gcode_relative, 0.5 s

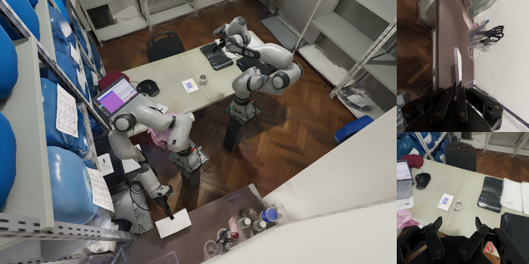R 344 -373 389, 47 1 -88, 2 -100 -1, 89. L -295 678 95, -81 13 -57, -54 20 82, 9. Camera -511 654 1440, 35 -34 -87, -69 -72 0

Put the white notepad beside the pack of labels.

T2 G91 G1 X-40.5 Y-78.1 Z23.4 A-3.6 B-4.4 C4.0 S0.0
